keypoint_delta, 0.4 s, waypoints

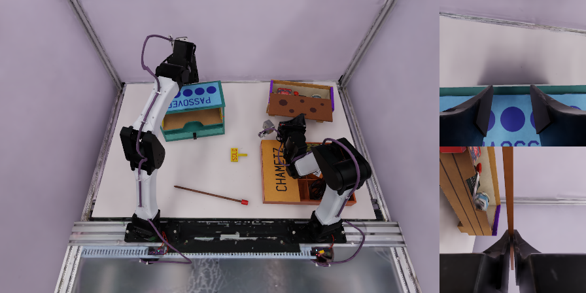R 307 801 585, 15 3 99, 0 -100 3, 6. L -154 702 712, -11 61 78, 99 -1 14, 53. Camera 954, -2 87 49, 100 2 0

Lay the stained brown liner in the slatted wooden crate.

R529518598506501498506513499 L500500500504500501496500499
